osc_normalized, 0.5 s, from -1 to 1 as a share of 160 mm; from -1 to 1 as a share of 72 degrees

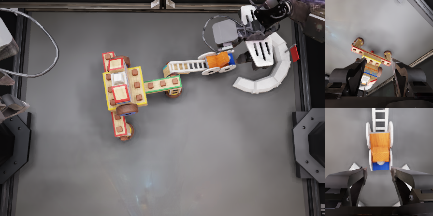R 239 -198 95, -6 25 -97, 98 19 -1, 39. L 92 261 286, 9 -25 -97, 80 59 -8, 50. Camera 3 0 712, 14 0 -99, 0 -100 0

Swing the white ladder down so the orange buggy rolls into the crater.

[-0.298, -0.392, 0.610, -0.001, 0.003, -0.339, -0.36, -0.055, 0.162, -0.090, -0.019, -0.058, -0.157, -0.82]
